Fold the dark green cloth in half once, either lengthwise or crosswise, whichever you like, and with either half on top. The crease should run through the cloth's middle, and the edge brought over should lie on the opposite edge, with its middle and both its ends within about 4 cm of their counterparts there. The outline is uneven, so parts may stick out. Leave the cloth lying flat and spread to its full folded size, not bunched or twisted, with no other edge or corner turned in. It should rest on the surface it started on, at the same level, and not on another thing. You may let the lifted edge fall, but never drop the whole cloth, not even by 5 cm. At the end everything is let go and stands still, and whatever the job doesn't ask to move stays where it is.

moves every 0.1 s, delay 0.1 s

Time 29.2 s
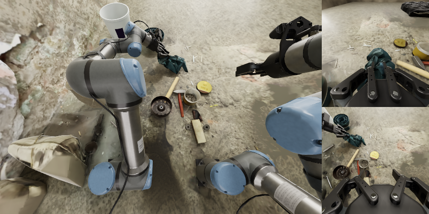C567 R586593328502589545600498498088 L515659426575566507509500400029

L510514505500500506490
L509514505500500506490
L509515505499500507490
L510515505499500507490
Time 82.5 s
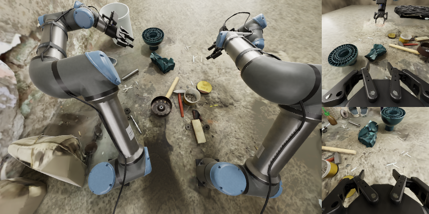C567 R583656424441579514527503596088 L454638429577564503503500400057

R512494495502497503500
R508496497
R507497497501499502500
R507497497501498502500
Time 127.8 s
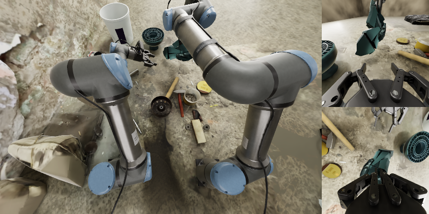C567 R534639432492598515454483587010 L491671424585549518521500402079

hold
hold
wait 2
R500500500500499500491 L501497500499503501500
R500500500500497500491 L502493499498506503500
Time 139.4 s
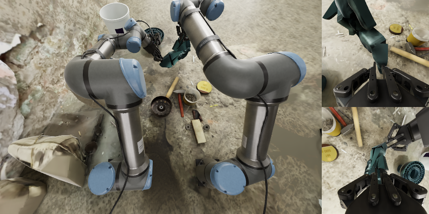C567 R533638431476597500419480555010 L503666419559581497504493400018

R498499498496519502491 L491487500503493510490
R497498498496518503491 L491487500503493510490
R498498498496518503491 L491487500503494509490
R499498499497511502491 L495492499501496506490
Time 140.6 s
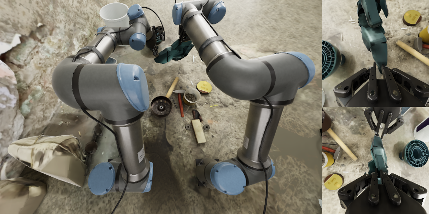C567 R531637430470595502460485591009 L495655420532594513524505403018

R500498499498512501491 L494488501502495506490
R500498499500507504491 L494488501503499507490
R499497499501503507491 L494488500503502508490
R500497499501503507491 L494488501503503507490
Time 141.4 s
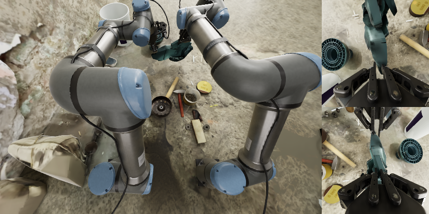C567 R530636429459591506477483596009 L490647420516597519522516404018

R500497499502503507491 L495484502504503507490
R500497499502503507491 L495485502503503507490
R500497500501503507491 L495484501503503507490
R500497500501503506491 L495483501503503507490
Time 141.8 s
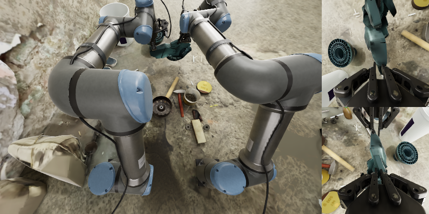C567 R529636428451586509481479596009 L488642421508597523517522404018

R500497499501503506491 L495482502504503507490
R501498499501502504491 L497487502503502505490
R501498499501502505491 L497488502503502505490
R500498500501502505491 L497486502503502506490
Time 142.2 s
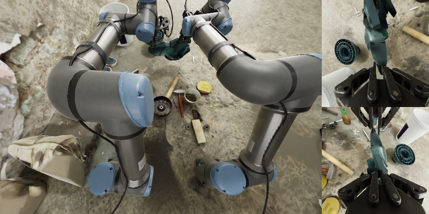C567 R528635428445583511486477596009 L487637422502596527512526404018

R500498499501503506491 L497482502503502507490
R501498500501503504491 L498486502502502505490
R501498499501503504491 L498487501502502505490
R500498499501502505491 L498486501503502505490
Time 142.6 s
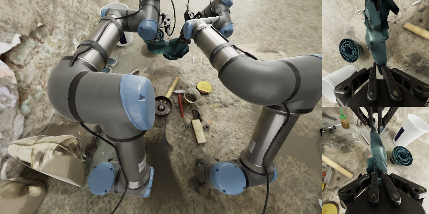C567 R527634428440579514490475596009 L486632422496596529508529405018

R500497499501502506491 L498483502503502506490
R500498500501502505491 L498484502503502505490
R501498500501502504491 L499486502503502505490
R501499499500502504491 L499488501502502505490
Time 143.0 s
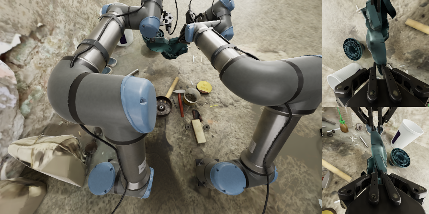C567 R526633428435574516494473596009 L486627423490594533503533406018

R501499499500502503491 L499489501502502504490
R501499499500502503491 L499489502502501504490
R501499500501502503491 L499491501502501503490
R501499500501502503491 L499491501502501503490
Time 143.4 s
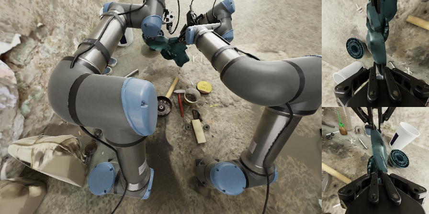C567 R526633427432571518497473596009 L486623423486593535500535406018

L499493501
R502500500500501501491 L500492501501501502490
R502500499 L500493501501501503490
R502500499500501502491 L500493501501501503490
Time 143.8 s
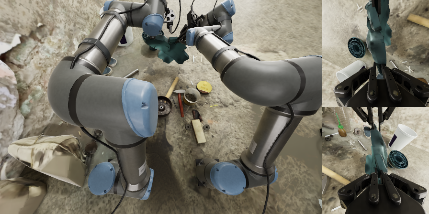C567 R525632427430569519498472596009 L485621423485592536498536407018

R502501499 L500494501
R502500500500501502491 L500495501501500502490
R502501500 L500496501
R502501500500501501491 L499496501
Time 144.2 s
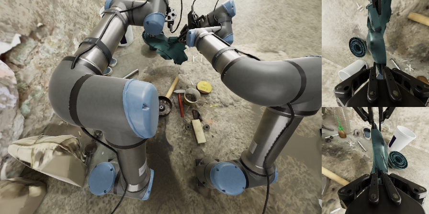C567 R525632427429567520500472596009 L486619424482591537496537407018

R502502500 L499496501501501501490
R502502500500501501491 L499498501
R502501500 L500497501
R502502500 L500497500
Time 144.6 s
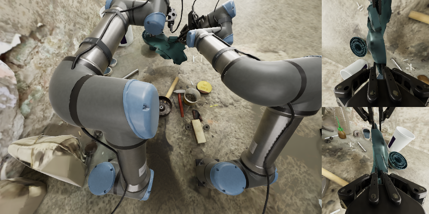C567 R525631427428566520500472596009 L486618424482591538495538408018

R502502500 L500497500501500501490
R502502500500501501491 L500497500
R501502500 L500496500501500502490
R501502500 L500496500
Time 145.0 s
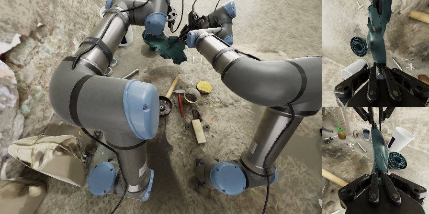C567 R525631427427565521501471596009 L486618424481590539494539408018

R501502500 L500495501501501502490
R501502500500501501491 L500496501
R501502500 L500496501
R502502500 L499498500
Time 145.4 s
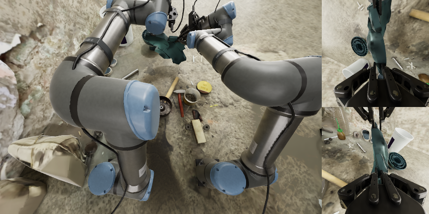C567 R525631427427565521502471596009 L486617424480590540493539408018

R502502500 L500498500
R502502500
R502502500
R502502500
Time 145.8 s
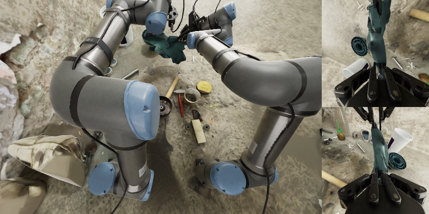C567 R524631427426564521503471596009 L486616424480589540493539408018

R502502500
R502502500
R502502500
R502502500
R502502500
R502502500
R502502500
R502502500
R502502500
R502502500
R502502500
R502502500
R502502500
R502502500
R502502500
R502502500
R502502500
R502502500
R502502500
R502502500
R502502500
R502502500
R502502500
R500502502 L497502503
R497502504500501498491 L494504505
R494503507500501497491 L490507508500500499490
R492504508500501496491 L488510510499500498490
R492503509501501497491 L488511511
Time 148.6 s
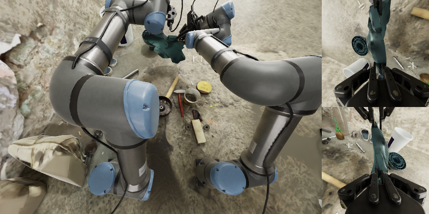C567 R523631429428565522503471596009 L484617426480589540493540408018

R493503509501501497491 L488512511499500498490
R493503509501501497491 L489512510499499497490
R492503509501501497491 L489513510499499497490
R492504509501501496491 L489513510
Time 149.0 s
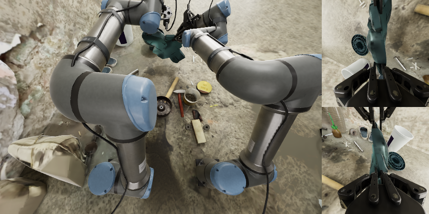C567 R520632432430568524502469595009 L480619429483590540495539408018

R494503507 L492511508499500499490
R494502507500501497491 L492511508499500498490
R494503507500501498491 L492512509499500497490
R492503509501501497491 L490513511
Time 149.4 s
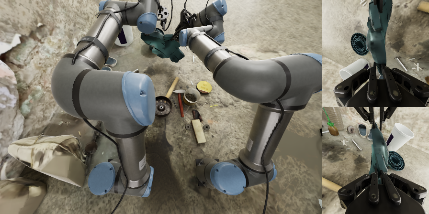C567 R517633434433570525502468595009 L477622432485591539496539408018

R492504509501501497491 L491513511500500498490
R494502506 L494511508
R495502506500501498491 L494511508499500498490
R495503507501501497491 L494513508498500497490
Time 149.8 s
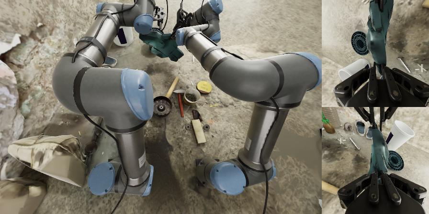C567 R515634437435572526502467594009 L474624436487591540497540408018

R492504510501501496491 L491514511499500497490
R492504509501501496491 L492515510499500497490
R495503506 L495511507
R496503506 L496511507
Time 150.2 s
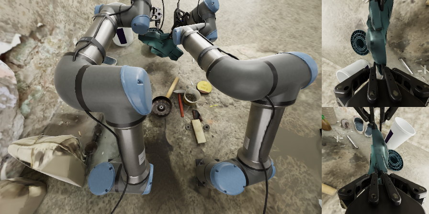C567 R513635440439574528502466594009 L471628439490591539498539408018

R496504507500500498491 L495513508499501498490
R494505510 L494516511
R493505509500501497491 L493515512499501497490
R494504509 L495514511
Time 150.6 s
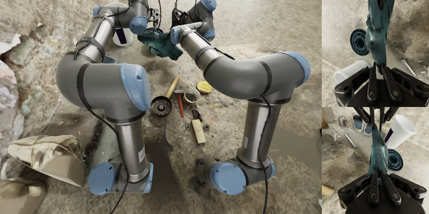C567 R511636443441575528502466594009 L469631442492592539498539408018

R494505508500501497491 L494515510499501497490
R495507508500501497491 L495517509498501498490
R494508507500501496491 L495517510498501497490
R495507506500501497491 L496516508
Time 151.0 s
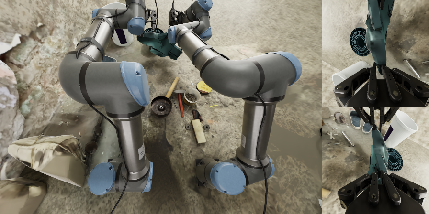C567 R509638446443577529502466594009 L467634445494592539498539408018

R495509501501502498491 L496516503500501498490
R495512495503503499491 L496517498501502499490
R496511493503503500491 L497516496
R497506491503502500491 L498511493501502500490
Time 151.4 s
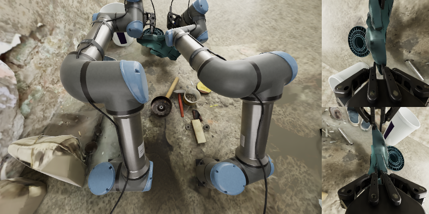C567 R508642447446579531503465594009 L466639447497592539498539408018

R498505489503502500491 L499510491501502500490
R497507486503502500491 L499512488501503500490
R497507486503502500491 L499511489
R498506490 L500509492
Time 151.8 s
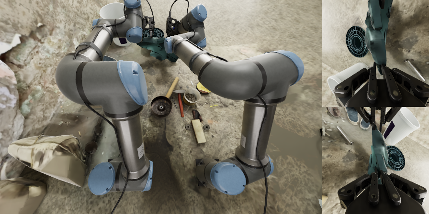C567 R507645442447577536506461592009 L465642444497591541495540409018

R499507490502501500491 L500508492501501500490
R498508489502501500491 L500508491501502500490
R498510485502502500491 L500510488501503500490
R498511484502502499491 L500509489
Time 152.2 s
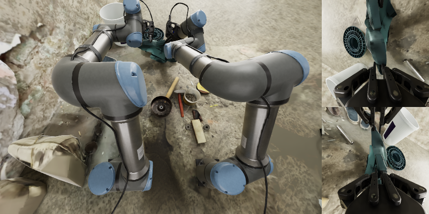C567 R507647439448576539507458590009 L465645441498591542493541409018

R499510488 L500507492501501500490
R498510489501502499491 L500507492501501500490
R498511489500502500491 L500508491501502501490
R498513485501503500491 L500509488
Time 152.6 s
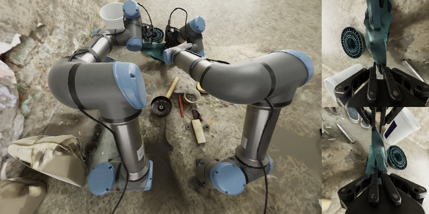C567 R506650435449575543510455589009 L464648438498590543491542410018

R499512486 L500508489501502501490
R499512486501503499491 L500508489501502500490
R499512486 L500508489501503500490
R499513485501503500492 L500508488
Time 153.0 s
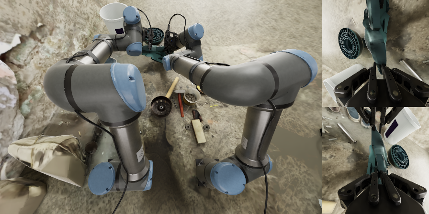C567 R505653430450574546512454588009 L464650434498590544488543411018

R499512486501502500492 L500508489501502501490
R499512486501503500491 L500508489501502501490
R500512486501503499492 L500508488
R499512486501503500491 L500508487500502500490
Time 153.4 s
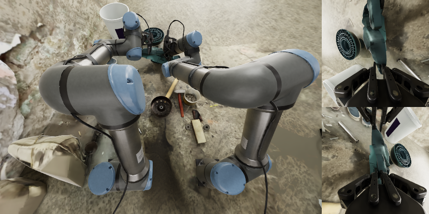C567 R505656425452573549515452587009 L464652430498589545486544412018

R499511486 L500509488500502500490
R499512486500502500491 L500510489500503501490
R500513486500503499492 L500510488
R500513486500503499492 L500511488500502501490
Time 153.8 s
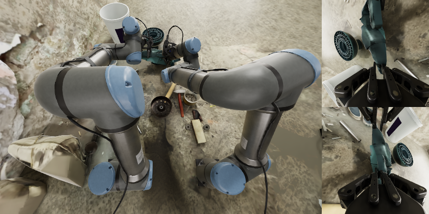C567 R504659421452572550517451586009 L463654427499589546483545412018

R501512487500503500492 L500510488500502500490
R500511487499503500492 L500510489499502501490
R499511487499503500491 L501510488499502501490
R499511487499502500491 L501511489499502501490
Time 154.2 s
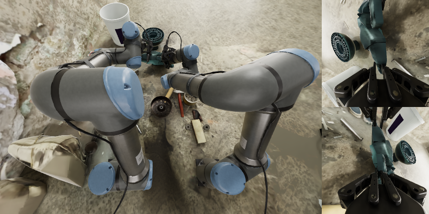C567 R504664416455572553521451585009 L463657423498589546481545413018

R499511487499502501491 L502510489499503501490
R499511487499502501491 L501510489
R499512487498503500491 L500510489499502501490
R500512487498503500491 L500510488499502501490
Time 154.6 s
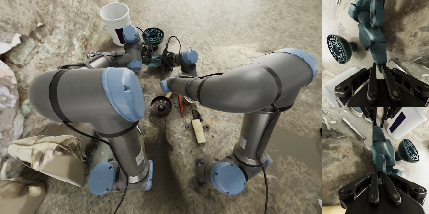C567 R504667412455572553523452585009 L463660419498589545477544413018

R500512488498503500491 L500510489
R500508492 L500507493499501501490
R500507493 L500507494
R500508492499501500491 L501507494499501501490
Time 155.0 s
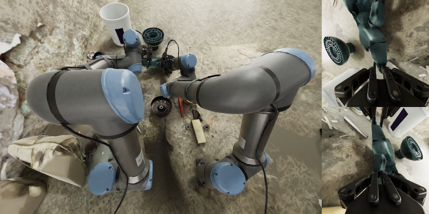C567 R503670409457573553526453585009 L463662416498589545475543413018

R500510490 L501508492499502501490
R500511490498502500491 L502507492
R500511491 L502507493
R500511491 L502507494500501501490
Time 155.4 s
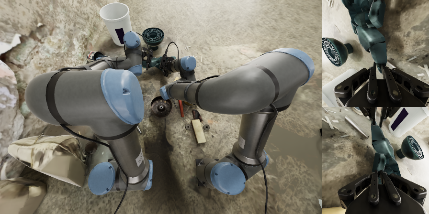C567 R503672406457572554528454584009 L463664414497589545473542413018

R501511492498501499491 L502506495
R501512492 L502506494
R502512492 L502505495
R502513492498501499491 L502505495499501500490
